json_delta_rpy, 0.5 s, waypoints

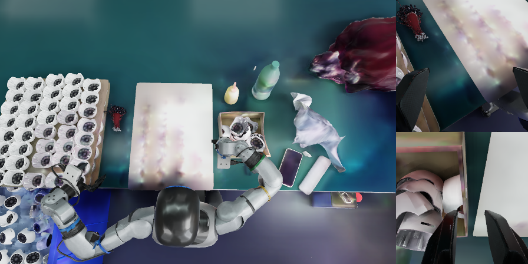R 292 -137 120, 35 0 -94, 1 100 0, 26. L 160 334 223, 68 -43 -59, -49 -87 6, 82. Camera 42 -46 1087, 29 1 -96, 1 -100 -1

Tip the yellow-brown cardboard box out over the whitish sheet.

{"right": {"position": {"x": -4.4, "y": 0.4, "z": -33.2}, "rotation": {"roll": -0.1, "pitch": 0.5, "yaw": 0.2}, "grip": 0.31}, "left": {"position": {"x": 0.1, "y": -0.1, "z": 0.1}}}
